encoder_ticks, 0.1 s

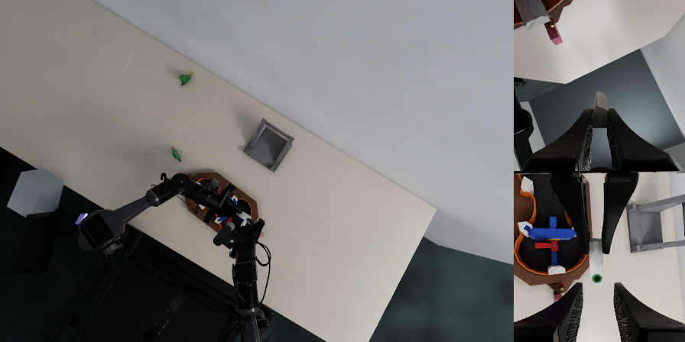R joints 35 84 -72 -4 55 -48, 301 -96 233, 43 25 -87, 90 -17 40, 29. L joints -25 107 -70 -81 56 -41, 321 -43 205, 4 -90 -43, 90 -15 40, 15. Camera 399 -84 1314, 7 5 -100, 50 -86 -1
2449,2999,1226,2005,2674,1507,29,1763,3267,1252,1126,2682,1579,15

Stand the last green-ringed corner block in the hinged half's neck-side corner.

2389,2941,1266,2076,2693,1548,30,1790,3242,1252,1204,2709,1638,0
